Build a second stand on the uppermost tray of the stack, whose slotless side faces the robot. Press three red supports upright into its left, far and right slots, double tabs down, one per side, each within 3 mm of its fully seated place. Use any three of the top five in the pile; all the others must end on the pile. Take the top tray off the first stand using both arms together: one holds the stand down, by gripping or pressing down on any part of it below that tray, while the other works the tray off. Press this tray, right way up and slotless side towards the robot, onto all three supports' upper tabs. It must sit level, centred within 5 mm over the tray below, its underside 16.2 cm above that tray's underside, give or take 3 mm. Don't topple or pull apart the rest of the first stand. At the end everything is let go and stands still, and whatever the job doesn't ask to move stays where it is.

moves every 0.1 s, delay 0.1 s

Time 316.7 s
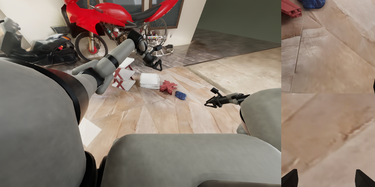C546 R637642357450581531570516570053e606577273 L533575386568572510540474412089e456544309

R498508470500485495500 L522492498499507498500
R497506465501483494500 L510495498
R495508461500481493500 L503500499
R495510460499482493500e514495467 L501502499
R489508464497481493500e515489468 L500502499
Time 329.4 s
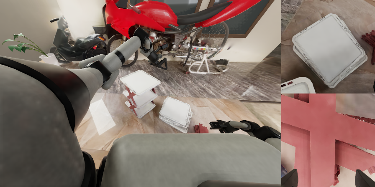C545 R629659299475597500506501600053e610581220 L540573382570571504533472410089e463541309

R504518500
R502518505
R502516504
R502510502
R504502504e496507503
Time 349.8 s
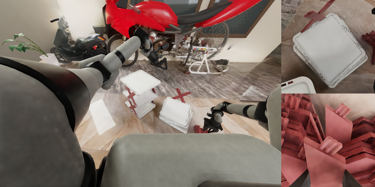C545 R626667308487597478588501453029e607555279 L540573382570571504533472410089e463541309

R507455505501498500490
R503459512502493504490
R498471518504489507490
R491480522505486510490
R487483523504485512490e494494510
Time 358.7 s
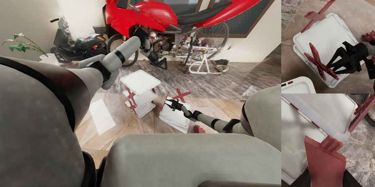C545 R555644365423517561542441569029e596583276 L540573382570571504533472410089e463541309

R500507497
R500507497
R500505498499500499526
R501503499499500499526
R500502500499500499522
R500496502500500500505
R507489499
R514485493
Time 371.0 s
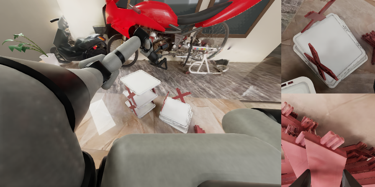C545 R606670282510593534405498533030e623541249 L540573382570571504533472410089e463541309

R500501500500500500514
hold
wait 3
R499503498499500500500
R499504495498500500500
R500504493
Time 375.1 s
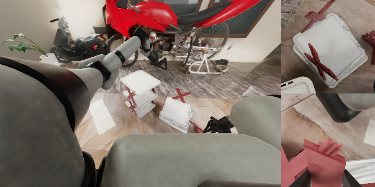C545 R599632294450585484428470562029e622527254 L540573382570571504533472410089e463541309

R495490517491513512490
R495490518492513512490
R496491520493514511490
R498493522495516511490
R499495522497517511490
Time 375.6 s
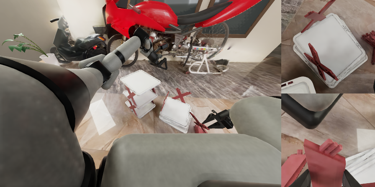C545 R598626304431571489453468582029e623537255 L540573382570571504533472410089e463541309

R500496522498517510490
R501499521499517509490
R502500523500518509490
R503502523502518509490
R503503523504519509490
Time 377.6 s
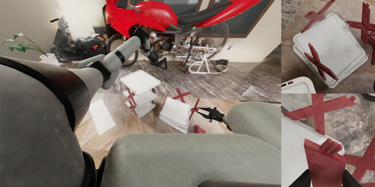C545 R607635336430528565542442570029e618568253 L540573382570571504533472410089e463541309

R498508500
R498505500
R499502501
hold
hold
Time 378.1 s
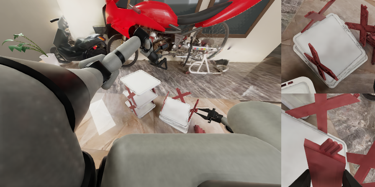C545 R606637336430528565542442570029e617570253 L540573382570571504533472410089e463541309

hold
hold
hold
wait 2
R499503500
R497506500
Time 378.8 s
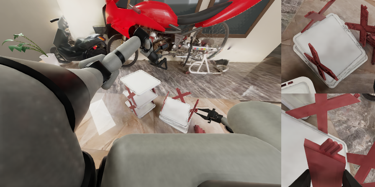C545 R606637336430528565542442570029e616571254 L540573382570571504533472410089e463541309

R495508500501500499490
R496507500
R499504500
R500503500
R501502500
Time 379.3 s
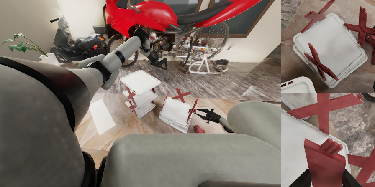C545 R605639336429528565540441570029e616573254 L540573382570571504533472410089e463541309

R501502500
R501502500
R501502500
R501502500
R501502500
R500502500
R500502500
R500505500
R500508499
R499509498
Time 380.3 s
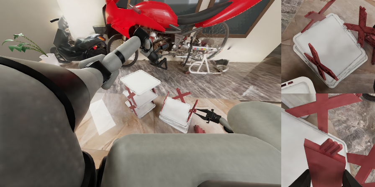C545 R606640336430528566542440569029e615574254 L540573382570571504533472410089e463541309

R498508499
R498508499
R498510499
R500500500500500500490
R500500500
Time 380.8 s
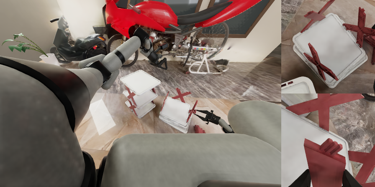C545 R606642336430526566542440568029e613577255 L540573382570571504533472410089e463541309

hold
R500502499
R500502499
R501502500
R500502500
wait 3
R499500499
R498498499
R499498498
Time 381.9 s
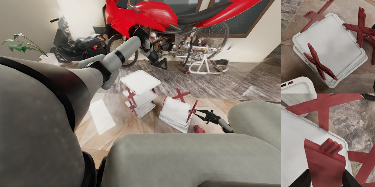C545 R605641336430526567542440568029e614576254 L540573382570571504533472410089e463541309

hold
R500502499
R499502499
R499502499
R499502499
R499502499
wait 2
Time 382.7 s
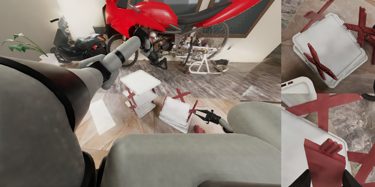C545 R605641336430527567542440568029e614575254 L540573382570571504533472410089e463541309

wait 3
R499501501500499500490
R498502501
R499502500
hold
hold
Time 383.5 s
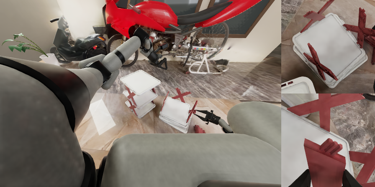C545 R605641336430527566542440568029e614575254 L540573382570571504533472410089e463541309

hold
R499499501
R499498501
R500497501
hold
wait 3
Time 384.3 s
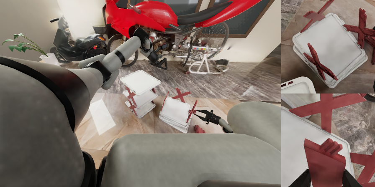C545 R605641335429527565541440569029e614575254 L540573382570571504533472410089e463541309

hold
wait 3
R501501502
R502502504
R501502503
R498502500
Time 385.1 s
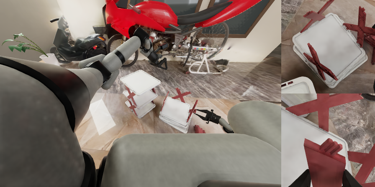C545 R606641337430527566542440569029e614575254 L540573382570571504533472410089e463541309

hold
hold
R498501499501498500490
R497500499501497500490
R498502499
R499501500
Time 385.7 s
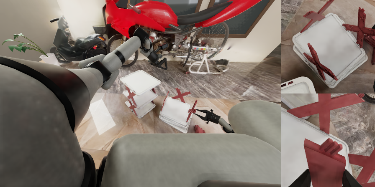C545 R605640336428526565540440569029e613576255 L540573382570571504533472410089e463541309

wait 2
R500502499
R500502499
R500502499
hold
R502503498
R503503497
R502503499
hold
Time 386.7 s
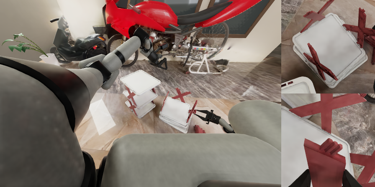C545 R605641336428527564540440569029e613577255 L540573382570571504533472410089e463541309

hold
hold
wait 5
R501500501
R501504501
R500507500
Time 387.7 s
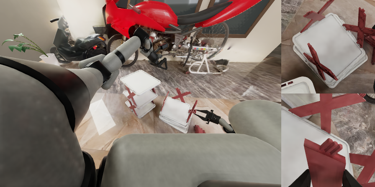C545 R606641336428527564540440569029e612578256 L540573382570571504533472410089e463541309

R498509500
R497508499
R498507498
R498506498
R498506497
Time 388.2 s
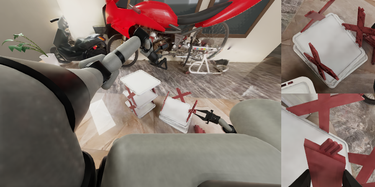C545 R606642337428525565541439568029e611580257 L540573382570571504533472410089e463541309

R498506497
R499505498
R499505498
R499505498
R499501497
R498497496
R500498496
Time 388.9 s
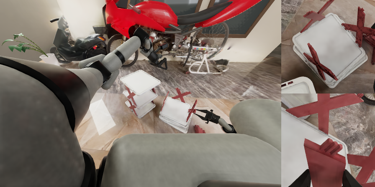C545 R605640337428524565540439568029e611579257 L540573382570571504533472410089e463541309

R502504495
R500506496
R500506497
R500506497
R499505497
R500505497
R500506497
R499505497
R499507497497501500490
R499510496496501500490
R500508496497501500490
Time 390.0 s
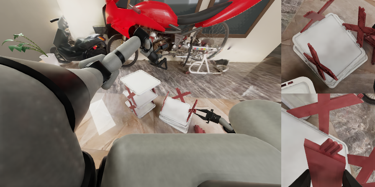C545 R605641336428527564540440569029e613576256 L540573382570571504533472410089e463541309

R501505498
R500505498
R499504498
R499504498
R500504497
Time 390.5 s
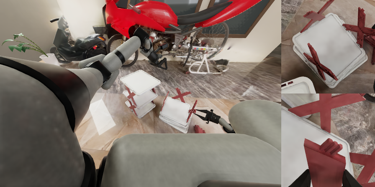C545 R605641336429527565540441570029e613577255 L540573382570571504533472410089e463541309

R500505497
R500505497
R500507497
R500510497
R500511497
R498511497
R498508497
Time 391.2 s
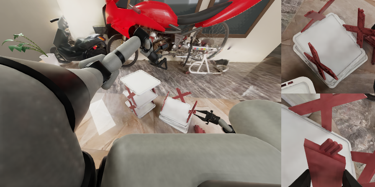C545 R606643336429527565542441569029e612578256 L540573382570571504533472410089e463541309

R498507497
R498507497
R498506497
R498507496
R499506497
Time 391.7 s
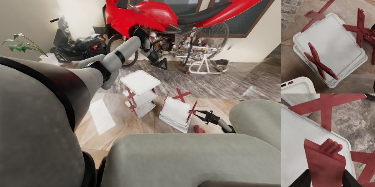C545 R606643336429526565541441569029e611579256 L540573382570571504533472410089e463541309

R498506497
R498507497
R498509495
R497511493
R497511494
R497512493
R496514492
R496513492
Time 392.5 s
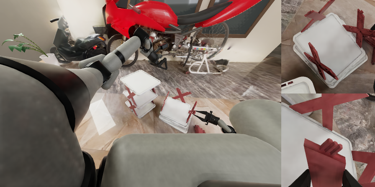C545 R606644335429526566541440568029e610581256 L540573382570571504533472410089e463541309

R496511493e496510495
R496510494e497509494
R497511494497499500490
R497510494
R497509494
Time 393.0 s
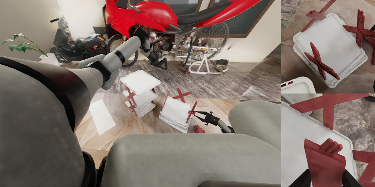C545 R606645335429526566541439568029e609582256 L540573382570571504533472410089e463541309

R497509494
R497509495
R497510495
R497510494497500500490
R497509495
R497510494497499500490
R497510494
R497510494
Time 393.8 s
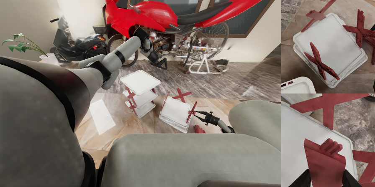C545 R606645335429526566541440568029e609582256 L540573382570571504533472410089e463541309

R497510494
R497509494
R497509494
R497509494
R497509495497500500526 L499510488501505502460
